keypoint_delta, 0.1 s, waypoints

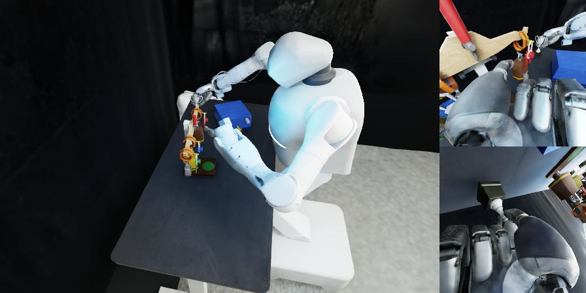R -145 873 1336, -37 77 -52, 81 0 -58, 8, tips -49 -85 193, -45 -98 193, -27 -76 98, -7 -80 92, 11 -87 83. L -46 761 959, -52 -5 85, 54 76 37, 39, tips -50 73 198, -49 121 198, -22 76 100, -3 78 94, 16 85 83. Camera 973, 0 67 74, 100 0 0

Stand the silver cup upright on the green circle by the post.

R500490500506500496494500505 L500500500502504502497497499t501501500i500500500l500500500
